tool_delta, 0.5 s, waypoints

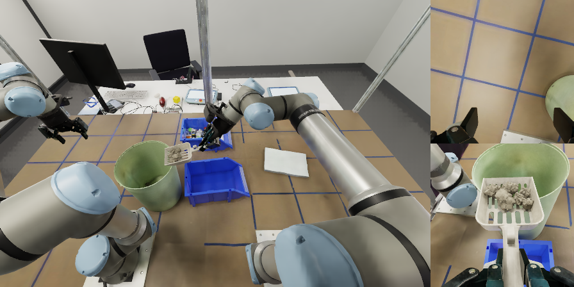R -68 547 454, -63 74 -22, -20 11 97, 21. L -616 538 495, 0 100 0, 97 0 26, 88. Camera 917, -2 76 65, 100 3 0

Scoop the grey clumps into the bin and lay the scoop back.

R617508544486471502479 L500500500
